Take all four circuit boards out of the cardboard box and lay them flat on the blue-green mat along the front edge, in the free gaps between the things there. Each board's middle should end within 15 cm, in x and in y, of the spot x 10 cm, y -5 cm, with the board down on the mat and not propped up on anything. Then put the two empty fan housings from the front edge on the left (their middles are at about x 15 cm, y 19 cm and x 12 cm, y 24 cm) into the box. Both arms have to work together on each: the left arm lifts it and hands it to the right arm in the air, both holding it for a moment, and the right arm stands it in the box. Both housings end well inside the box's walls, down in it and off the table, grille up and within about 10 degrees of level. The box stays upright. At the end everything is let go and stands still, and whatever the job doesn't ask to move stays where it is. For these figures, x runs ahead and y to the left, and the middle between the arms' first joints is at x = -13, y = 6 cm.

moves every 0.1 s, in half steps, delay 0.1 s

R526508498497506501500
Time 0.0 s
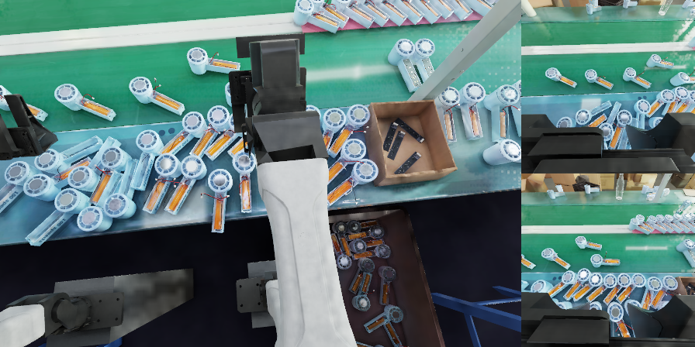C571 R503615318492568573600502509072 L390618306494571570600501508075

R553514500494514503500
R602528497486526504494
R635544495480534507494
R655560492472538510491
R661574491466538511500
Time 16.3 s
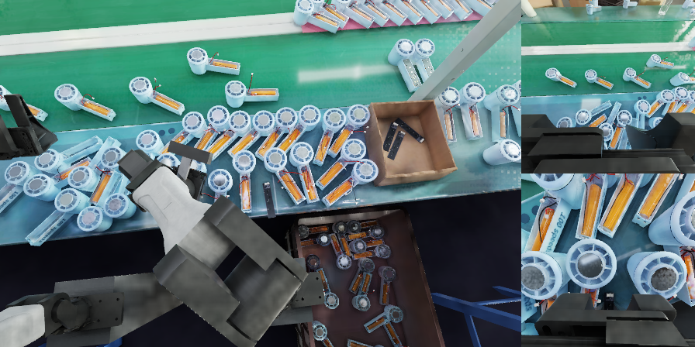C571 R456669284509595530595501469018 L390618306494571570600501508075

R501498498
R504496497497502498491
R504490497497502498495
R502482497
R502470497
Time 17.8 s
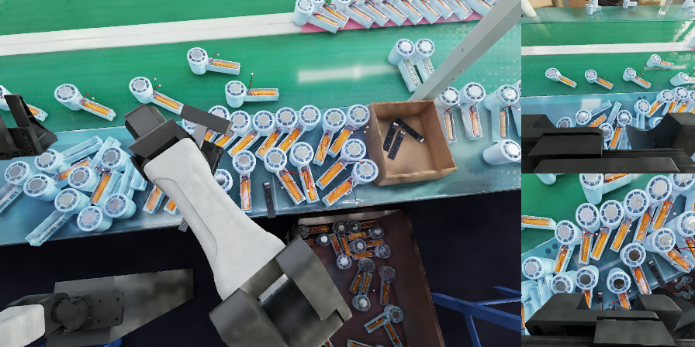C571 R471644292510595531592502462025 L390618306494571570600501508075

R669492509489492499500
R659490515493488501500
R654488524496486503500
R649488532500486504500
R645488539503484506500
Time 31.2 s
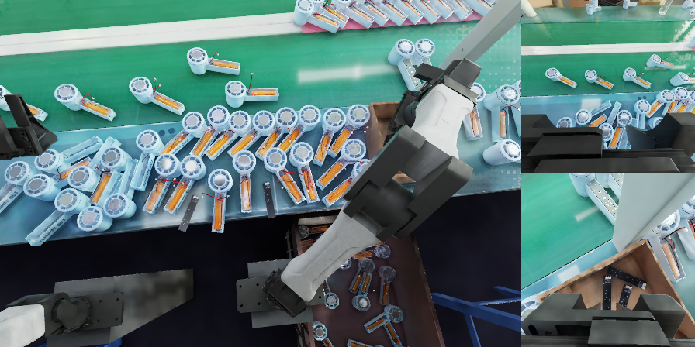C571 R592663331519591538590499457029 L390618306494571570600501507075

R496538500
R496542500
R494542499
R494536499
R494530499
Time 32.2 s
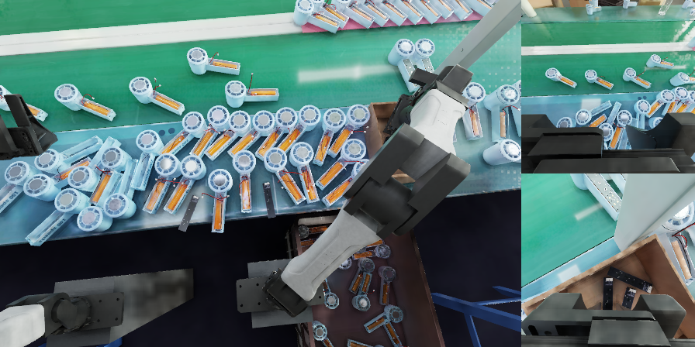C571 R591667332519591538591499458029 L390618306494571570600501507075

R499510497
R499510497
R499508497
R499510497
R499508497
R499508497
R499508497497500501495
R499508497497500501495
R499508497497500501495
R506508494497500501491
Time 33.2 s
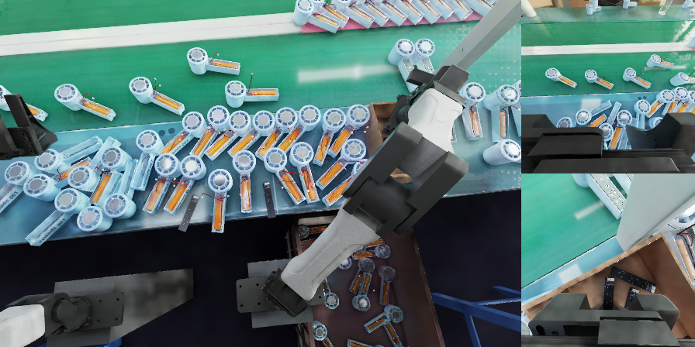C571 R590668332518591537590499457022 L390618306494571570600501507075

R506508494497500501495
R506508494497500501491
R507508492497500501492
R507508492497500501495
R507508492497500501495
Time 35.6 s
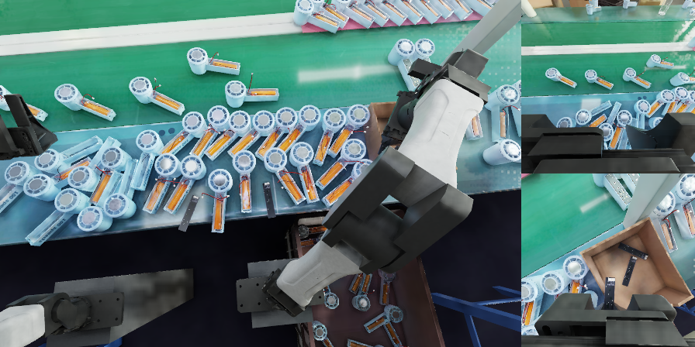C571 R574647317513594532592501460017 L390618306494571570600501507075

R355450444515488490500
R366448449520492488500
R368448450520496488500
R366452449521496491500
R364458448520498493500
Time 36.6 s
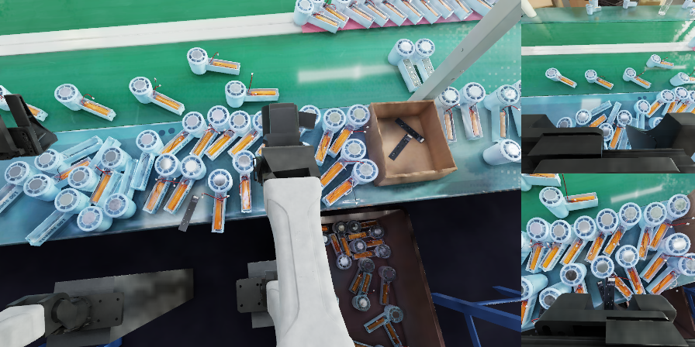C571 R507645291507592538599499484017 L390618306494571570600501507075

R368484417506512501500
R374486418505516503500
R376486422505516503500
R388496438505518503500
R394498457508518507500
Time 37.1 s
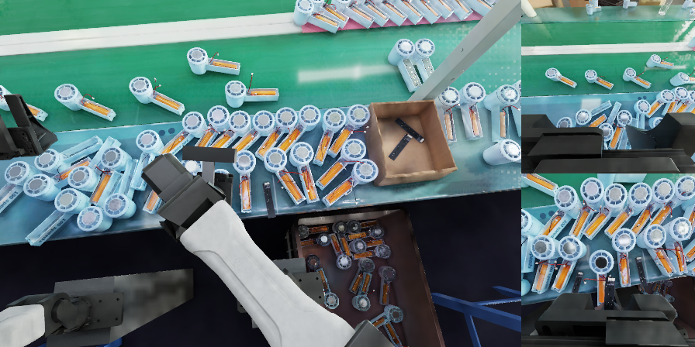C571 R476648273506592538600496494017 L390618306494571570600501507075

R423522482510520510500
R445546499509516512500
R466550516511514513500
R479548521511510513500
R481518522510506515500
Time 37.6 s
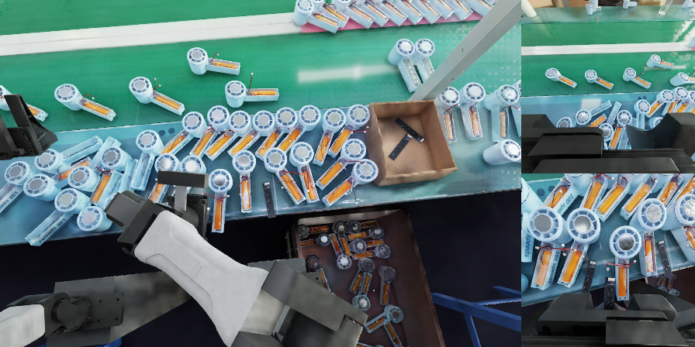C571 R465660267512592537599492488017 L390618306494571570600501507075

R476492523511504517500
R475478520509502517500
R481476517508502514500
R486478513506502510500
R489478512506502510500
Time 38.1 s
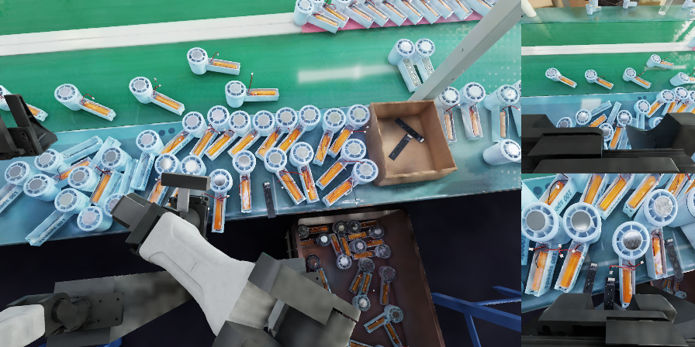C571 R464664268510592539599495487017 L390618306494571570600501507075

R490478510506502510500
R490478510504502509500
R491482509505502507500
R494488506
R496492507
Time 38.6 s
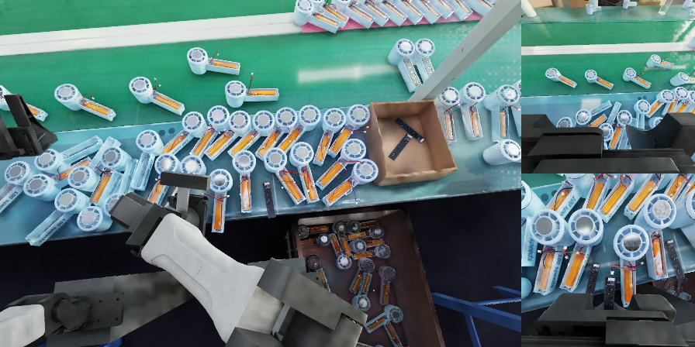C571 R463662269507591541599498487017 L390618306494571570600501507075

R495492504
R495494504
R496496503
hold
hold
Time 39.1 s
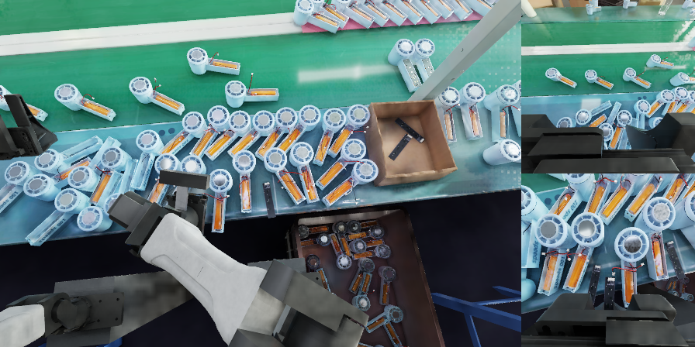C571 R462661269506591541599500486017 L390618306494571570600501507075

hold
R501510507
R500522516
R501530523
R503536524
R507538513494494494500
R511538509493492492500
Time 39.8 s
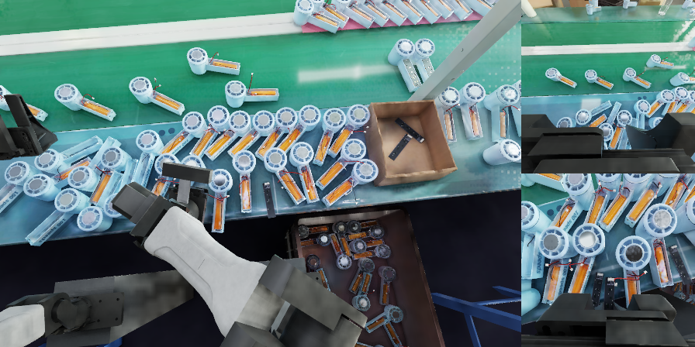C571 R461662274504590544598504483017 L390618306494571570600501507075

R513536505493492492500
R513536505491492491500
R513536498490492492500
R512538495490492492500
R509540491490492492500
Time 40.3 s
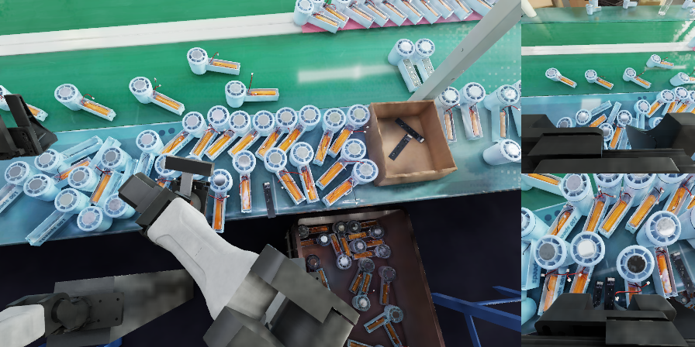C571 R462663279505589545598503483017 L390618306494571570600501507075

R510546490490492492500
R514546487489492491500
R516540484489492491500
R516536479489492491500
R515536476488492493500
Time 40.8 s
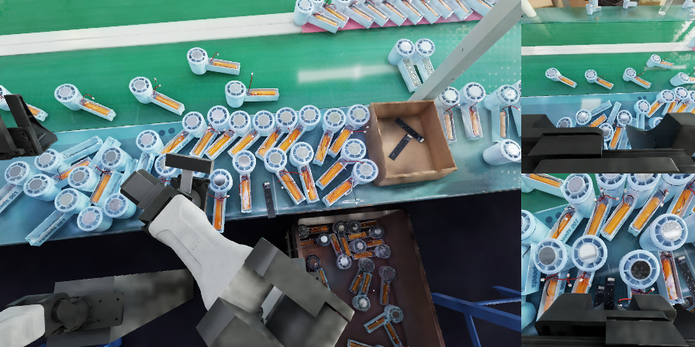C571 R461664281504589546599504483017 L390618306494571570600501507075

R515536476486494492500
R516536475487494490500
R514530478488494493500
R509518484493496496500
R502506492
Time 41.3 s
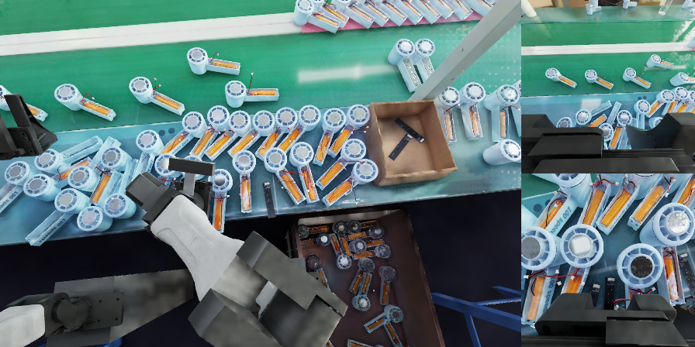C571 R463668279506590542599500486017 L390618306494571570600501507075

R499504497
R499504497
R501500498497500501514
R502498501
R500496500
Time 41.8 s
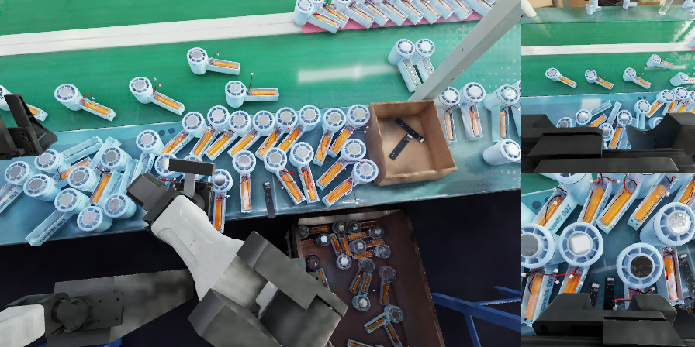C571 R464668278507591542599498487024 L390618306494571570600501507075

R492494502500502504492
R492488502500502504495
R492480502501502503495
R495468502
R494456503
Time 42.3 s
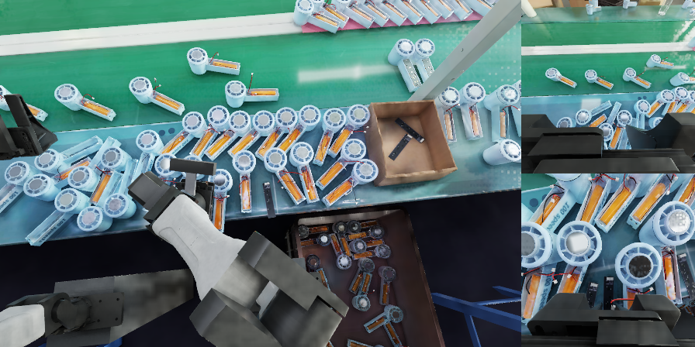C571 R464668278507591541599498487023 L390618306494571570600501507075

R494434503
R491414504
R502384505502502505500
R514366503501504503500
R556380510499508502500
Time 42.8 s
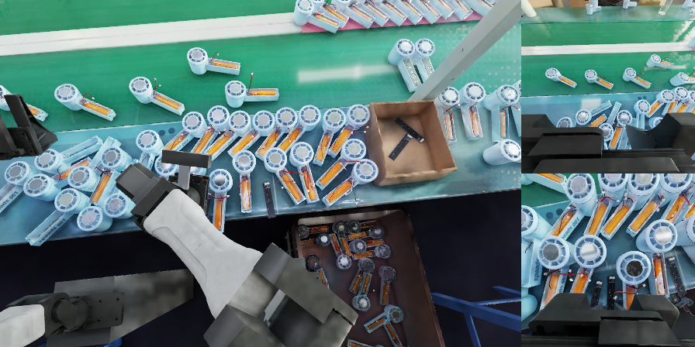C571 R462657280505591541599500487022 L390618306494571570600501507075

R592404515497512498500
R641444519492516493500
R659466522490514492500
R665480528491512495506
R666494523491508495506
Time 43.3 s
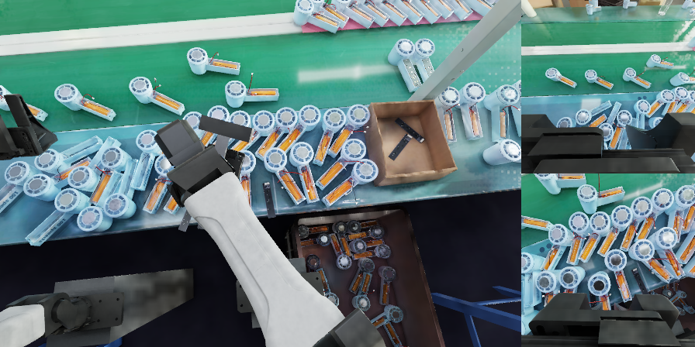C571 R484643289510591541596503471022 L390618306494571570600501507075

R660498525490504497507
R651496533494502499500
R647492545499500502500
R643490556501500503500
R644482571503500502506
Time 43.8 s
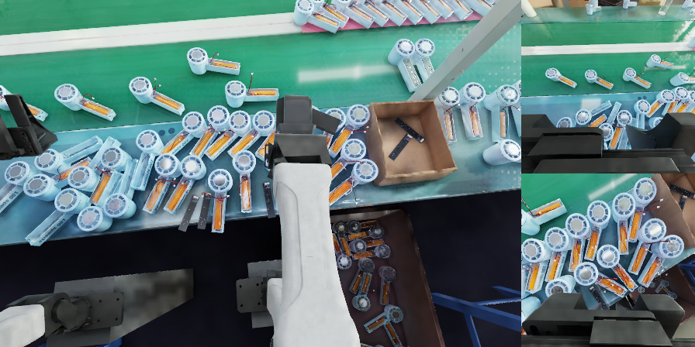C571 R520645293517594529589498455028 L390618306494571570600501507075

R648476580509502500506
R652476580510504499506
R655478575508506498500
R656480573506508497505
R655482570504510497500
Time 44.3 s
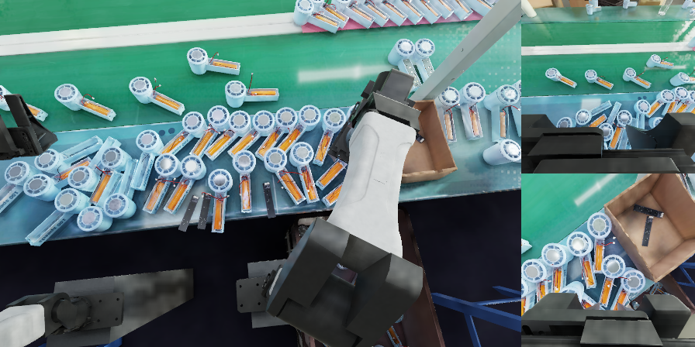C571 R552645305518595527584499445035 L390618306494571570600501507075

R655482563501512498505
R651486554498514499500
R629502540496514503500
R606518527493512505500
R562554512491508509500
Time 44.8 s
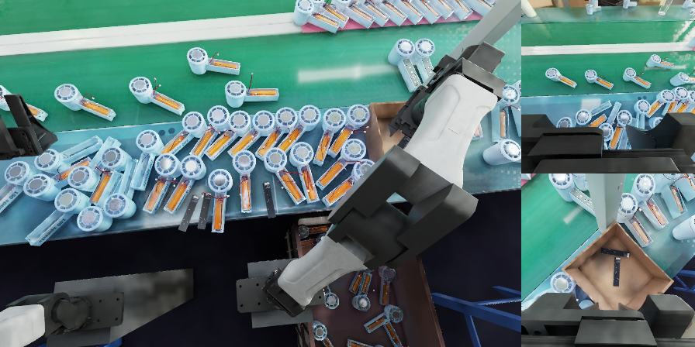C571 R586645320525593528577499436039 L390618306494571570600501507075

R530582503491504509500
R503584495493502508500
R499576502
R504548505
R509524509
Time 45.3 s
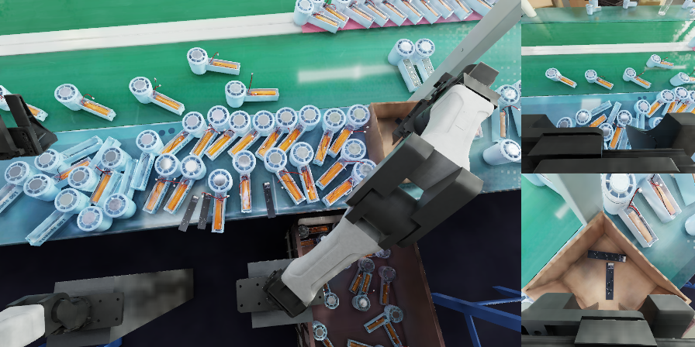C571 R591659319521595522575499434039 L390618306494571570600501507075

R509508512
R507504508
R503504504
R502504501
R502504501
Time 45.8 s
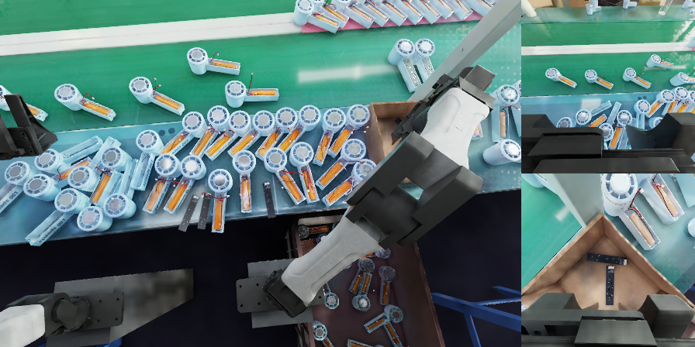C571 R593660321522594524575499434039 L390618306494571570600501507075

R500506500
R500506500
hold
hold
hold
hold
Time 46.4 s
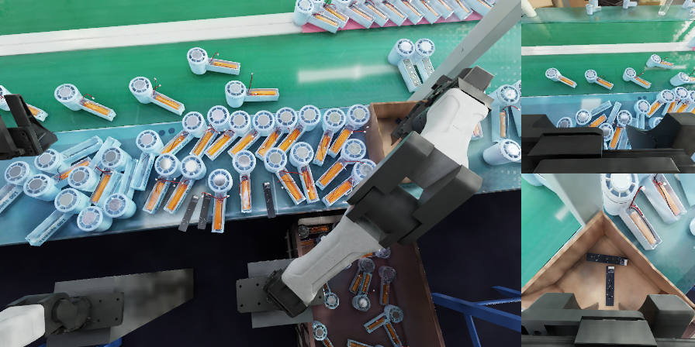C571 R593661321522595524575499434039 L390618306494571570600501507075

hold
R503512499500498500500
R505522496
R505524496
R501528494
R501524498
R500522500
R499520502
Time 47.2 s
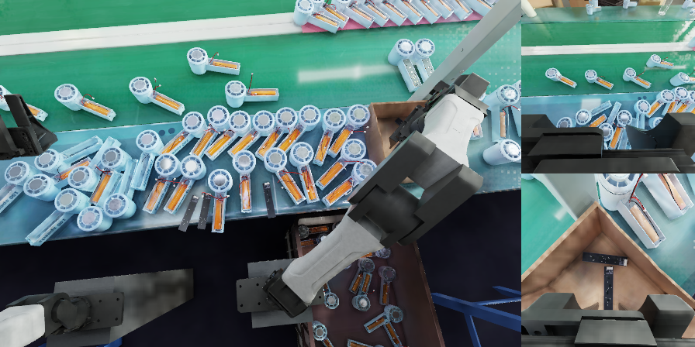C571 R593665320522595524574499433039 L390618306494571570600501507075

R500522500
R498522499
R498518499
R498512499
R498510499
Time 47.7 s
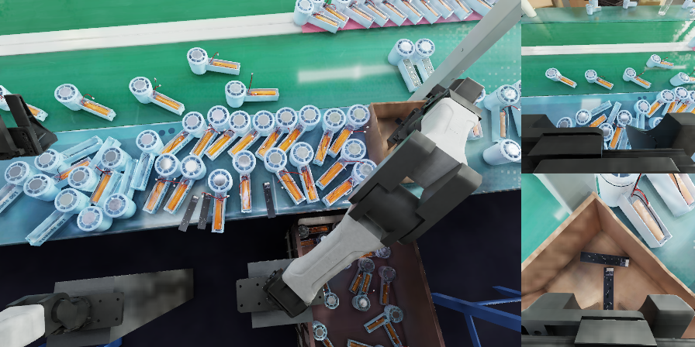C571 R593668320522595524574500433039 L390618306494571570600501507075

R500510500
R498510499
R498510499
R498510499
R498508499
R498508499
R498510499498498499495
R498510499498498499495
R498510499498498499495
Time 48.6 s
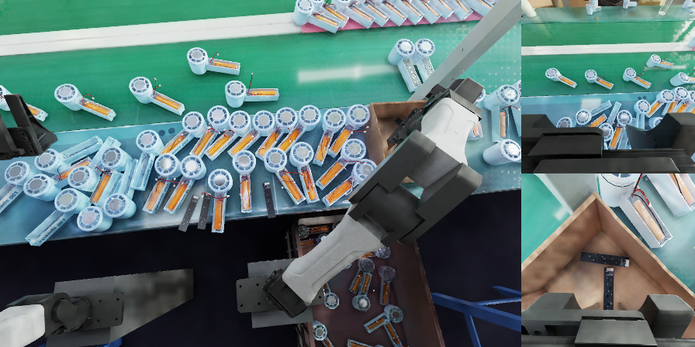C571 R593668320522595524575500434035 L390618306494571570600501507075

R497510496498498499491
R497508496498498499495
R497510496498498499491
R496510495496498500491
R493510496495498502491
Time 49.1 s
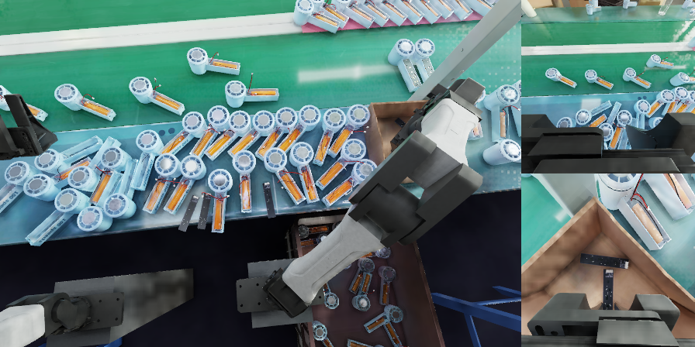C571 R594668321523594525575500434021 L390618306494571570600501507075

R493510496495498502491
R491510495495498502492
R491508495495498502495
R491508495495498502505
R492510493
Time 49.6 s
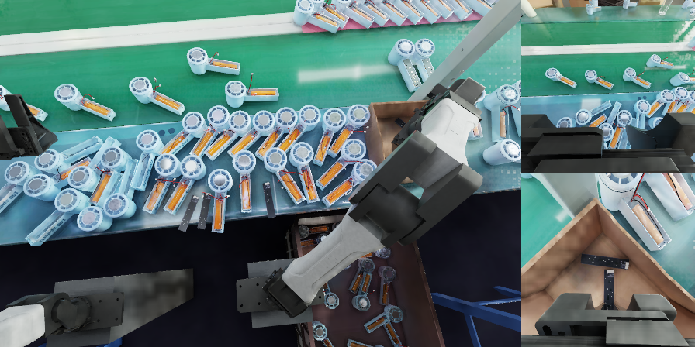C571 R594668321523594526575500434016 L390618306494571570600501507075

R491508495
R491508495
R491510495
R492508493
R491508495
R491510495
R491508495
R490484492
R488458489
R482410483
R478360478
R462328470498494499500
R450310466503492495500
R407340441503482495500
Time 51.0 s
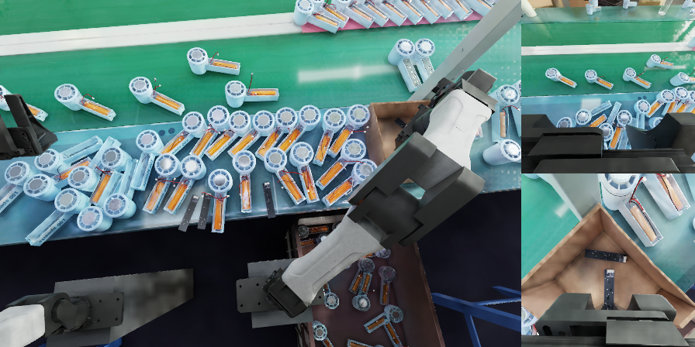C571 R592658318520595522576500435016 L390618306494571570600501507075

R377380425503474495500
R342430410500466500500
R334458417502460501500
R339468427506458497500
R348466436513458493500
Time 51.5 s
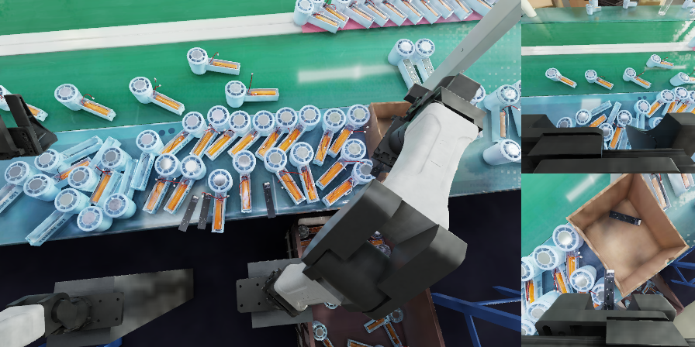C571 R565646299514597521585499448016 L390618306494571570600501507075

R353462439517460491500
R355464440518460492500
R355472436516462495500
R352478429513462498500
R348482420507466499500
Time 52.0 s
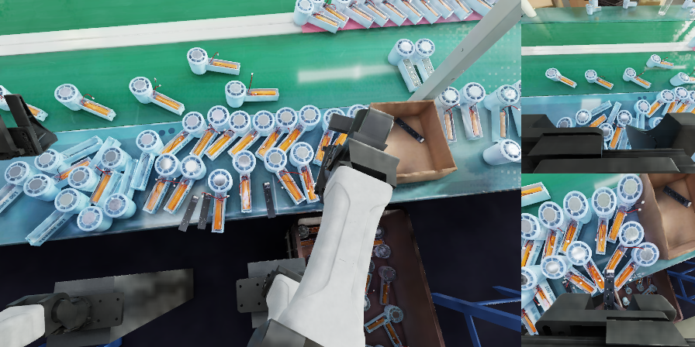C571 R534645284509595529597499475016 L390618306494571570600501507075

R344486406502470501500
R360500406499478502500
R382516407496486500500
R424550430495500497500
R456574455497510496500
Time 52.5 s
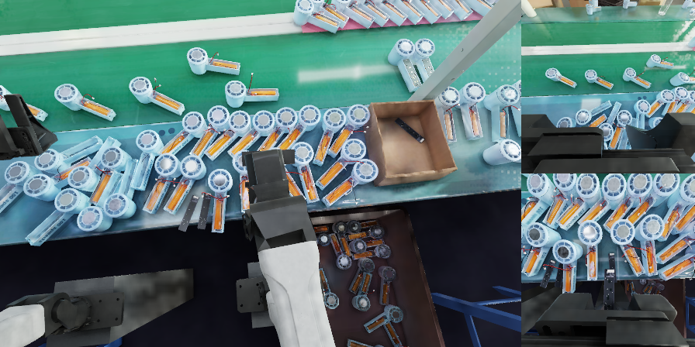C571 R502648270496595532600501508016 L390618306494571570600501507075

R489574487505518496500
R495556518514518499500
R492520535520512502500
R490498538519508503500
R491486532517506503500
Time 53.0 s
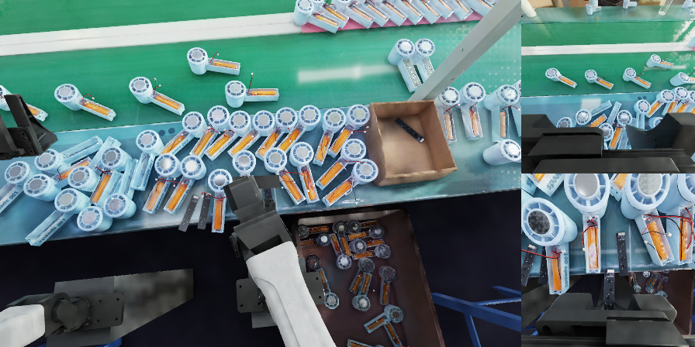C571 R500663263500596526600499504016 L390618306494571570600501507075

R496484523515504502500
R498484515512504500500
R499484513510504499500
R500486512509504500500
R499486511508502502500
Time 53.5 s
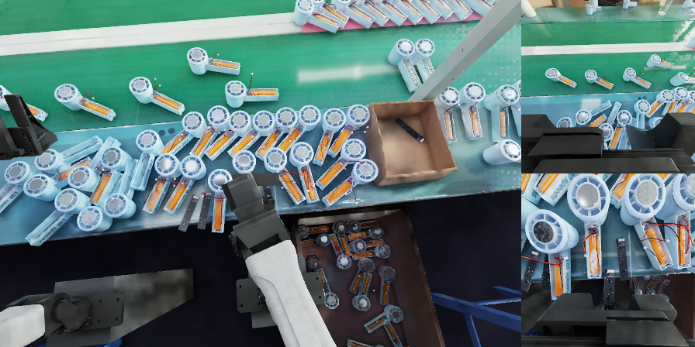C571 R499662265500595530600499503016 L390618306494571570600501507075

R498488508506502501500
R499490506
R498492503
R498494503
R498494503
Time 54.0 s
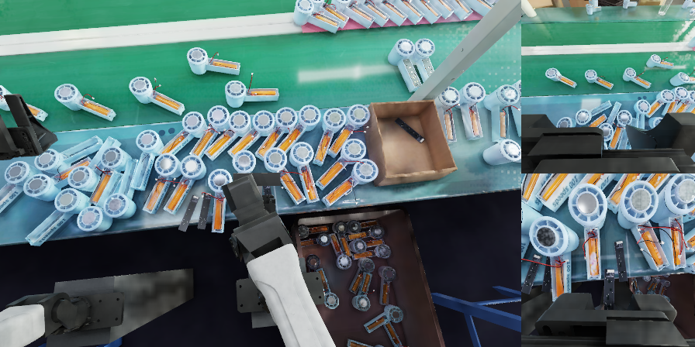C571 R499661266500594533600499501016 L390618306494571570600501507075

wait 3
R500502496
R500502496
R500502496
R502502497
R502502497
R500502496
R500502496
R502502497
R502502497
R503512502498496499500
R507524508498492499500
R506532517497490501500
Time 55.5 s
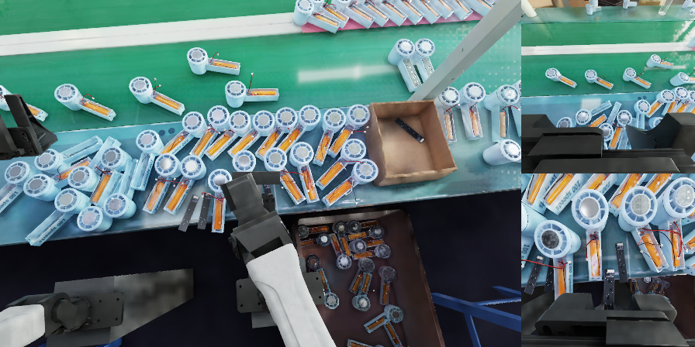C571 R499661267500594533600499502016 L390618306494571570600501507075

R504538525499490502500
R502534522501492503500
R496526523503492504500
R493518526503494506500
R492518527503496506500
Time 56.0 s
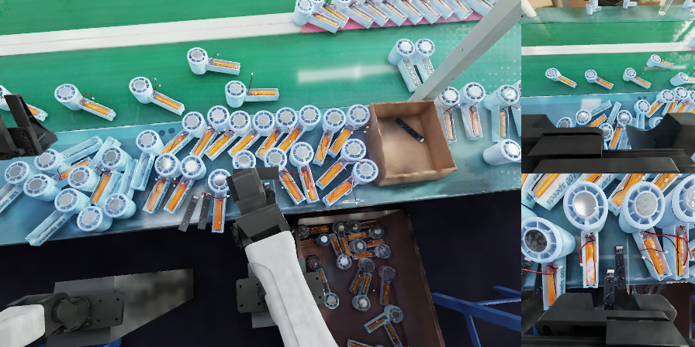C571 R501665270502595531600496506016 L390618306494571570600501507075

R492516523503496506500
R492514523505496507500
R493518521505498507500
R494520519503498506500
R493520517504498505500
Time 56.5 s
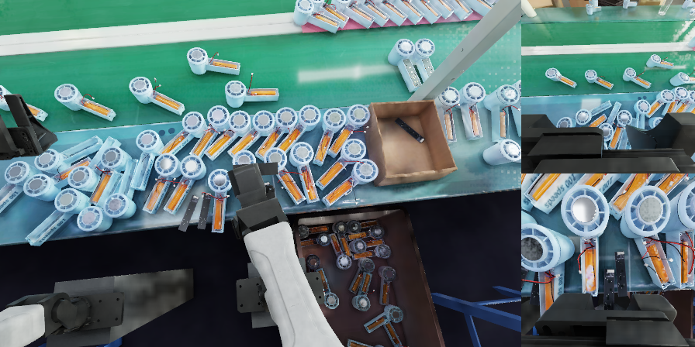C571 R500666273501595531600497506016 L390618306494571570600501507075

R494518510502498505500
R496516507
R496514503
R497514501
R497514501
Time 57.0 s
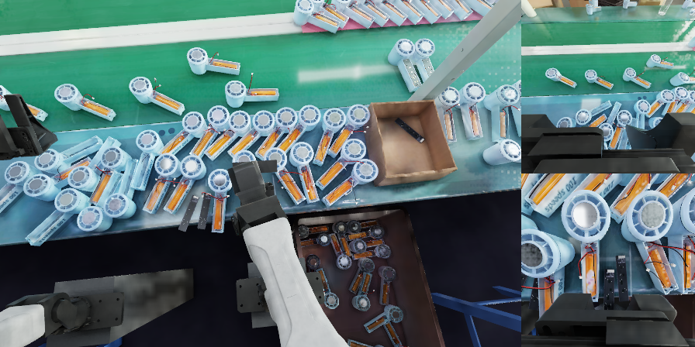C571 R500667274501595532600497506016 L390618306494571570600501507075

R497514501
R498512499
R498508499
hold
hold
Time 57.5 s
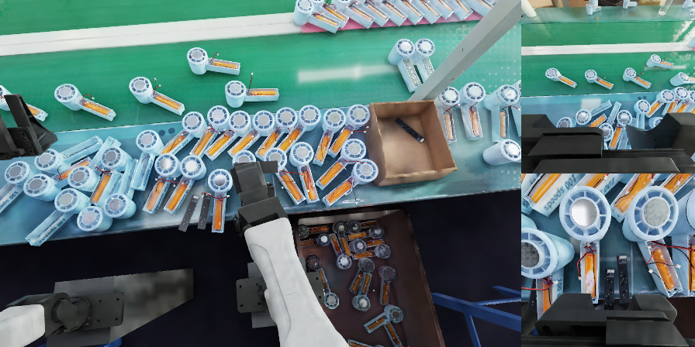C571 R500668274499595532600499507016 L390618306494571570600501507075

hold
hold
hold
hold
hold
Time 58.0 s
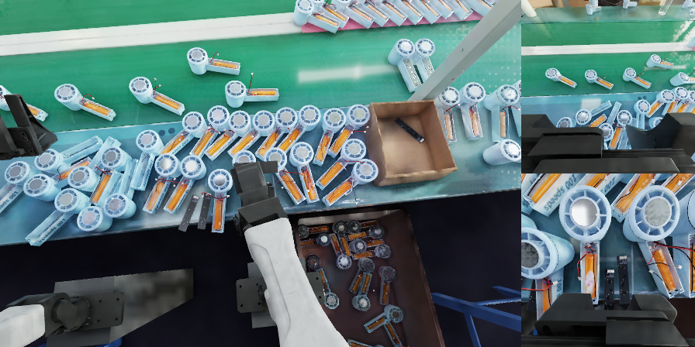C571 R499669274498595532600499507017 L390618306494571570600501507075

hold
hold
hold
hold
R505498496501500498514
R506498494
